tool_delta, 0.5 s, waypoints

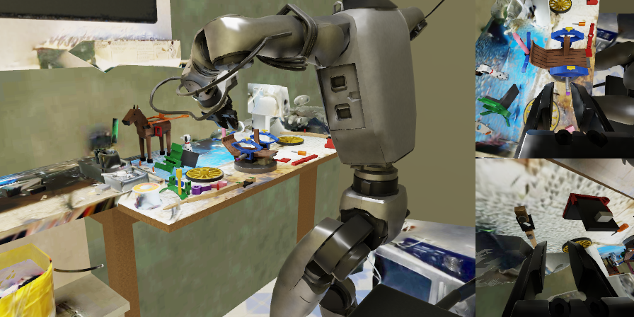R 301 241 1171, -50 87 7, -37 -14 -92, 26. L -17 181 854, 37 69 62, 87 -1 -50, 22. Camera 302, 0 29 96, 100 0 0

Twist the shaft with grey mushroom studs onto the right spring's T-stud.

R506490501505497492499 L500499500500500500499
